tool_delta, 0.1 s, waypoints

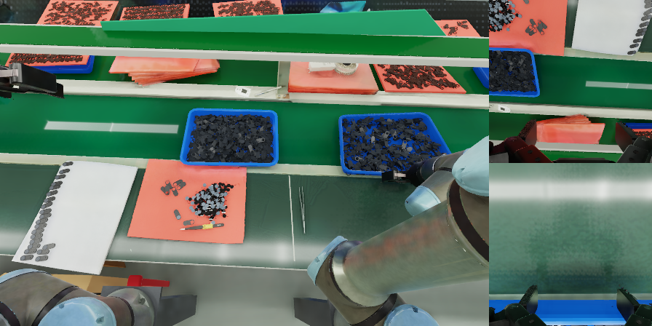R 491 737 317, 2 95 30, -100 0 6, 87. L -371 322 309, 0 87 50, -100 0 -1, 87. Camera 755, -1 89 46, 100 1 0

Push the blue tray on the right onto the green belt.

R480499508499504498501
